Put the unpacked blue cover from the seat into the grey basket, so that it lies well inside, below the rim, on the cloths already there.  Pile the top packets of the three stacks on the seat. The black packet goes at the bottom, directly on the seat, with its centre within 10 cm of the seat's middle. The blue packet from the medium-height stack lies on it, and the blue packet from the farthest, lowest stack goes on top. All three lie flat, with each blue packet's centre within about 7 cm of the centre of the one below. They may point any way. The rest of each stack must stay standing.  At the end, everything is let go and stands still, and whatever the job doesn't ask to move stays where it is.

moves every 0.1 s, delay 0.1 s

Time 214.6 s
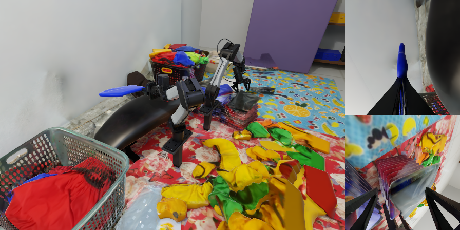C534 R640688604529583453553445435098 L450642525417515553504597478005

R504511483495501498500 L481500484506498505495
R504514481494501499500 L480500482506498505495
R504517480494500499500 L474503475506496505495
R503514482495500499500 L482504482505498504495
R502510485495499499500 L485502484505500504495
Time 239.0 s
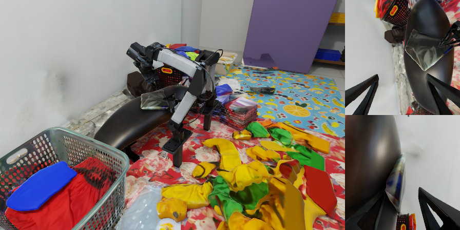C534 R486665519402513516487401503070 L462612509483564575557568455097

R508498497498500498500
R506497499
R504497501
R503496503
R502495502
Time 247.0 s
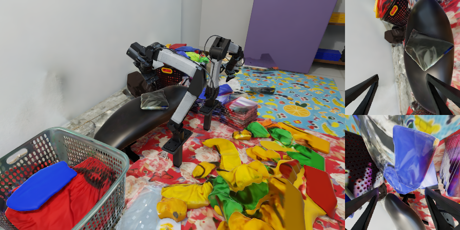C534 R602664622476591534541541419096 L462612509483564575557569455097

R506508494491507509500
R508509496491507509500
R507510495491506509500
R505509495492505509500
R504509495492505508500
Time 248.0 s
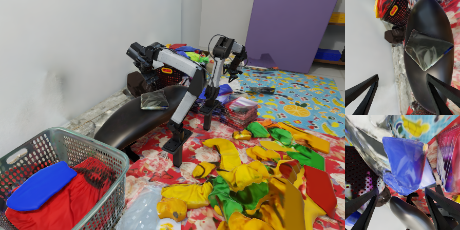C534 R609666624475593527528533410096 L462612509483564575557569455097

R497506493496501507500
R496507493496501507500
R496507494496501507500
R496506495497500506500
R496502497499500504500
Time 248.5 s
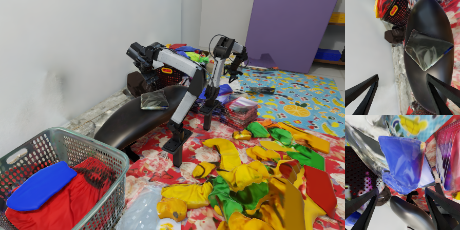C534 R609668622473593524526531409096 L462612509483564575557569455097

R497499499
R498498501
R498498502
R499499502
hold
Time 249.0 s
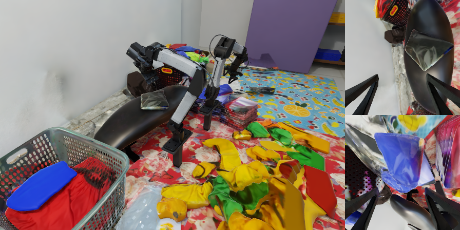C534 R608668621470593523524531408096 L462612509483564575557569455097

hold
hold
hold
R511511501503496501500
R521521502507493502500
R523525502507492502500
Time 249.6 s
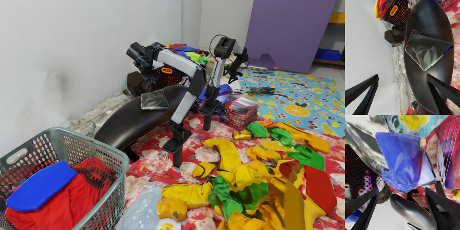C534 R609669621468592524525533409096 L462612509483564575557569455097

R526529503509490502500
R527529506511488501500
R529528507512488500500
R527533510514490501500
R524535514517493501500
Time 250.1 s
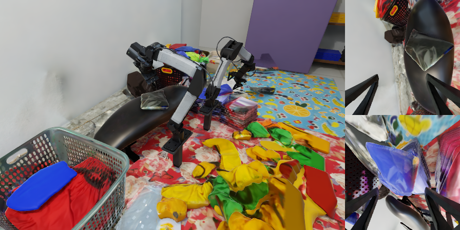C534 R619681620459587527530541414096 L462612509483564575557569455097

R517527514515495500500
R512525516514497499500
R508523518514499498500
R501525518511499498500
R494528516507500499500
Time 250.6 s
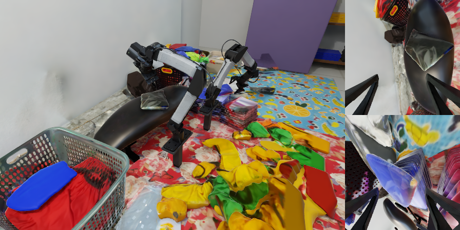C534 R625691625457581539533555423096 L462612509483564575557569455097

R488529513504499500500
R487529514
R488523512
R490516508
R493511505
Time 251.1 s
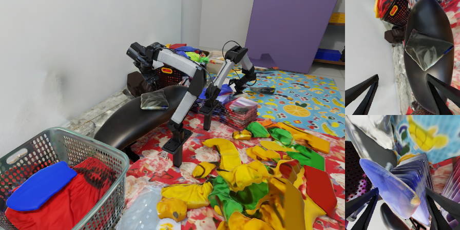C534 R623698628458581542535557425096 L462612509483564575557569455097

R493509503
R492509502499502502484
R491509501499501503484
R492507501499501503490
R495505501
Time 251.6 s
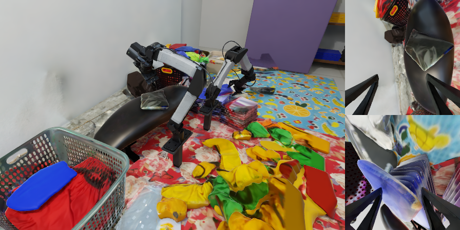C534 R622699628458580542533557425081 L462612509483564575557569455097

R498503501
R499501500
R499501500500500500493
R499501500500500500493
R500501499
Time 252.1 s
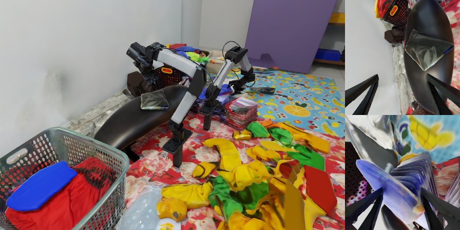C534 R621700629457579543532558425074 L462612509483564575557569455097

R500501498
R500501498
R500501498
R500499497499500500490
R501497496500499500490
R501494494500499500485
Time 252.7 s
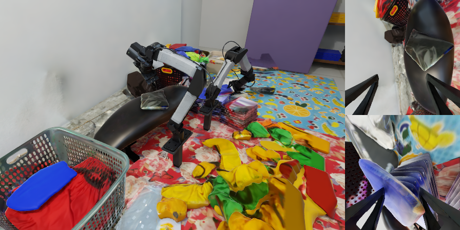C534 R621700629457579543532558425068 L462612509483564575557569455097

R502491493501499500489
R501486492503498501481
R501482491504498502486
R501476490505498502479
R500473491506497502484
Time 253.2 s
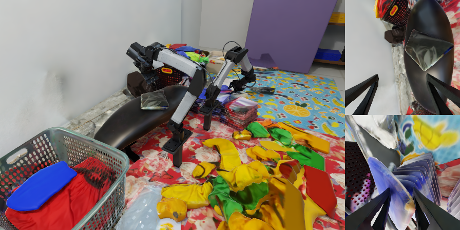C534 R621698629454575548529563428042 L462612509483564575557569455097

R500467493508496502478
R499464495510495502483
R497461497511494502479
R495462497512494502484
R495465498511495502485
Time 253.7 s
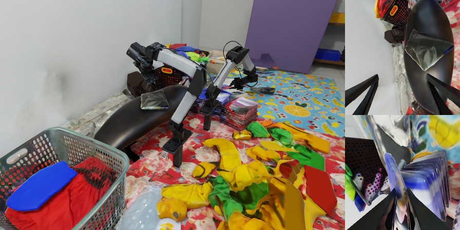C534 R620689631448563558524576439020 L462612509483564575557569455097

R495469497509496501489
R498472495505497499485
R500473493501498498487
R502469493500499497487
R503463493500500496487
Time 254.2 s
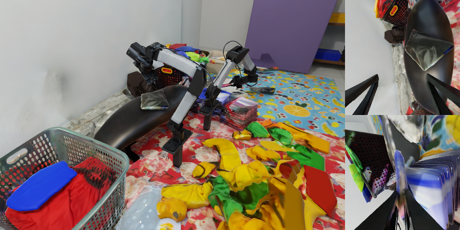C534 R617684631443555561522582446013 L462612509483564575557569455097

R504456495501500495490
R505450496502500495490
R506443497502500496490
R505439497502501497490
R503449496502501498490
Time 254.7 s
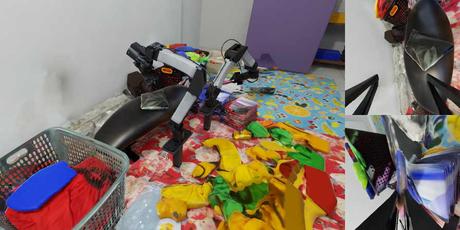C534 R617676631444557560524580446012 L462612509483564575557569455097

R501461495
R500471495
R502476496
R503476497503501497490
R504476497503501497490
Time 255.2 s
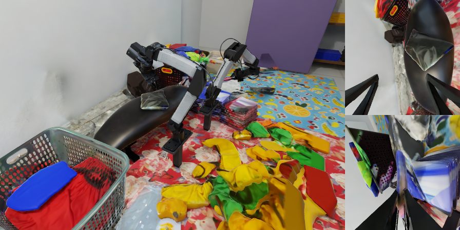C534 R617670630443557560523580445012 L462612509483564575557569455097

R504478498503500497490
R502483499503500497490
R500492500
R498499500
R498502500
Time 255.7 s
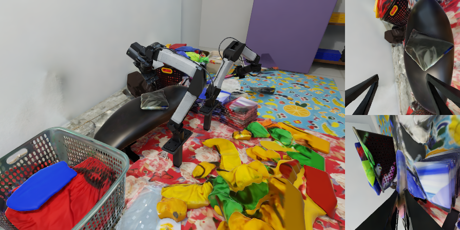C534 R618664630446558561526581447012 L462612509483564575557569455097

R499503500
R499503500
R499503501
R499503500
R499502500
R499502500
R499502501
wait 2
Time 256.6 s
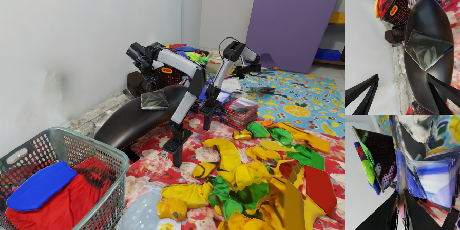C534 R618664629446557561525581447012 L462612509483564575557569455097

R501500502
R501500502
R501500501
R501501501
hold
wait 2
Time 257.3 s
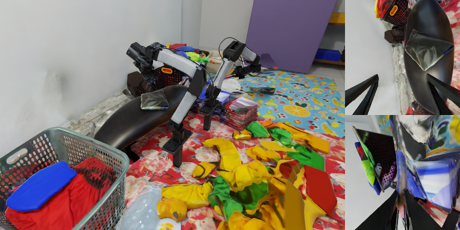C534 R618664630446557562525581447012 L462612509483564575557569455097

hold
hold
R484490497499500499490
R468480494498500497490
R453467490498499495490
R447458490498499492490
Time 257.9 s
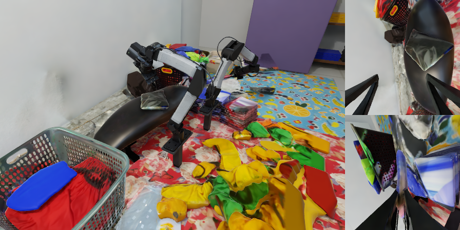C534 R610660627446557561525581447012 L462612509483564575557569455097

R451464490498499492490
R458475489496499494490
R465484489495500496490
R478493492494500497490
R476492491495500497490
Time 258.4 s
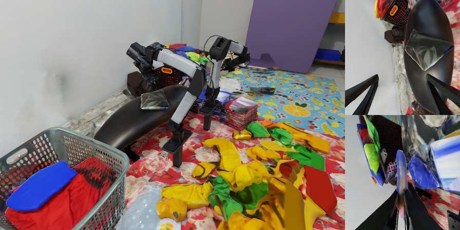C534 R593648624448560561533580449012 L462612509483564575557569455097

R472490489496499497490
R464487486496498497490
R474489489496499497490
R473490488496499498490
R470493486495499499490
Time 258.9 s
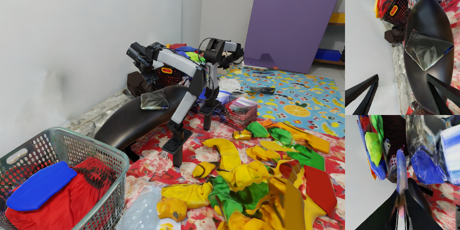C534 R582642621448561560537579452012 L462612509483564575557569455097

R462491483495498499490
R472492486496499498490
R473493486496499499490
R471495485495498500490
R464494482496496500490
